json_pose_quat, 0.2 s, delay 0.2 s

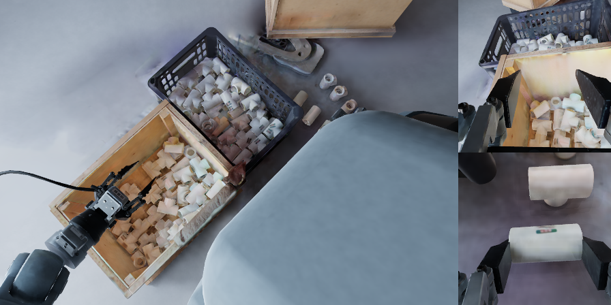R 122 -416 33, 49 6 -87, 13 -99 0, 60. L 340 80 364, 16 -87 -46, -98 -7 -21, 52. Camera 108 38 1188, 15 -15 -98, -70 -71 0
{"right": {"position": [0.122, -0.416, 0.033], "rotation": [0.016, -0.965, -0.061, -0.254], "gripper": 0.060}, "left": {"position": [0.340, 0.080, 0.364], "rotation": [0.283, 0.586, -0.621, 0.436], "gripper": 0.052}}

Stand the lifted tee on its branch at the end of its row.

{"right": {"position": [0.123, -0.415, 0.027], "rotation": [0.017, -0.965, -0.061, -0.255], "gripper": 0.026}, "left": {"position": [0.340, 0.079, 0.364], "rotation": [0.283, 0.586, -0.622, 0.437]}}
